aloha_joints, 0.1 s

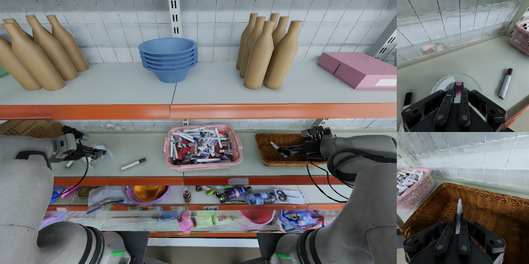R joints 65 -65 -126 -151 -63 171 -33, 421 -409 39, 51 49 -71, 47 -85 -24, 13. L joints -71 -45 132 -156 49 188 45, 399 487 43, 56 -27 -78, -42 -91 1, 15. Camera -28 0 622, 70 1 -71, 1 -100 -1
[-1.241, -0.786, 2.297, -2.714, 0.850, 3.281, 0.794, 0.17, 1.129, -1.132, -2.206, -2.630, -1.098, 2.981, -0.581, 0.14]

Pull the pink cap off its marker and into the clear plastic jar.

[-1.241, -0.786, 2.297, -2.714, 0.848, 3.280, 0.795, 0.34, 1.127, -1.133, -2.209, -2.633, -1.104, 2.989, -0.583, 0.26]
